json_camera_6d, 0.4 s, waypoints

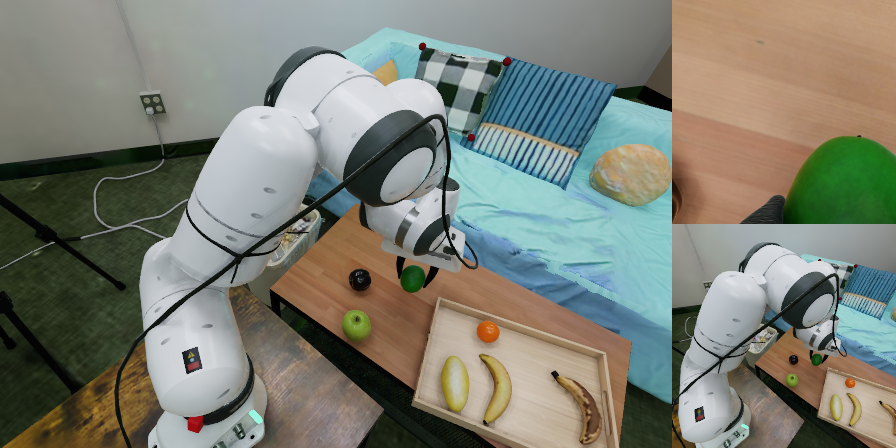R 211 156 990, -3 70 71, 93 28 -23, 62. Camera 889, 3 -70 -71
{"arm": {"position": [0.211, 0.156, 0.990], "rotation": [0.356, -0.658, 0.664, 0.934, 0.275, -0.229], "gripper": 0.062}}

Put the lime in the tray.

{"arm": {"position": [0.345, 0.206, 0.909], "rotation": [0.235, -0.686, 0.689, 0.972, 0.187, -0.146], "gripper": 0.057}}
